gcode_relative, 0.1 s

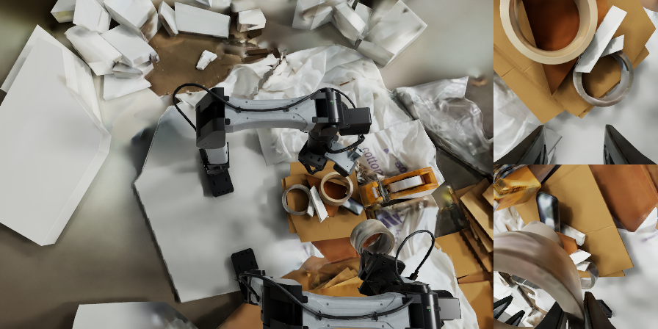R 292 -194 249, 11 52 -85, -62 -63 -47, 12. L 260 64 219, -3 -34 -94, -75 -62 25, 40. Camera 20 -84 1113, 7 22 -97, 95 -30 0

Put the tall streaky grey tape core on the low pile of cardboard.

T1 G91 G1 X-1.9 Y-28.9 Z-11.5 A-3.2 B0.0 C0.8 S5.2
T2 G91 G1 X0.1 Y-26.3 Z-3.2 A3.8 B-1.6 C-5.9 S40.4
